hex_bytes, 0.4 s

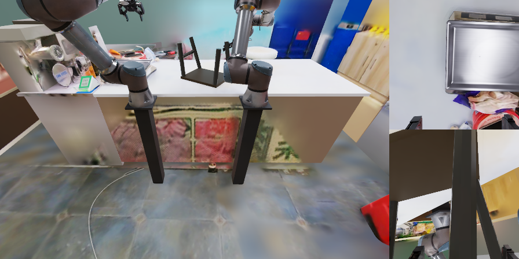R 251 331 1430, -65 31 -69, 67 -19 -72, 87. L -393 123 1342, 0 90 44, -100 0 1, 88. Camera 534, -1 61 79, 100 1 0

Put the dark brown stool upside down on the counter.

7FE802767800800800002800800800800800800000
